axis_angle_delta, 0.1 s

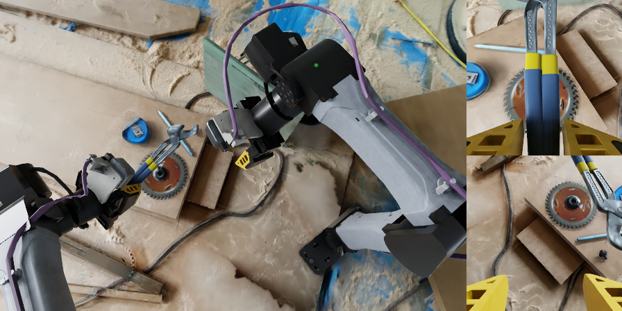R 286 -107 234, 14 64 -75, 99 -16 5, 52. L 368 91 174, 10 -73 -67, -99 -13 0, 23. Camera 149 -9 770, 22 -16 -96, -61 -79 -1

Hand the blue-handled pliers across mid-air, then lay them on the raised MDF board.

right position: -0.2 0.0 -0.4; rotation: 0.23 0.97 -0.01 2.5; gripper: 5.2
left position: 4.1 2.1 -0.9; rotation: -0.35 -0.05 0.94 7.4; gripper: 0.0
